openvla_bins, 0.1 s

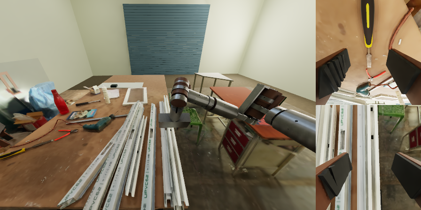R 78 128 612, 3 49 87, 100 -1 -2, 59. L -887 214 632, 18 77 61, -60 -40 69, 52. Base. Camera 607, 0 -87 -50

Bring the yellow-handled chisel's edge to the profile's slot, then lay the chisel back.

done
